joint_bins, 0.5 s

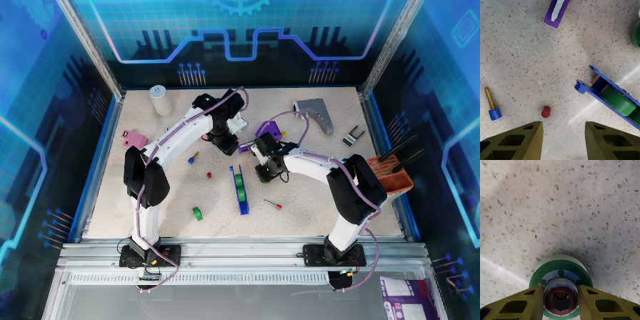R joints 37 99 59 -32 2 5, 294 -92 42, 26 16 -95, 53 -85 0, 23. L joints -37 114 110 -77 1 5, 330 52 166, 12 -10 -99, -68 -74 -1, 30. Camera -164 -8 951, 49 1 -87, 0 -100 -2

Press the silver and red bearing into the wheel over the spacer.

128 130 125 133 128 128 29 128 128 128 128 128 128 81
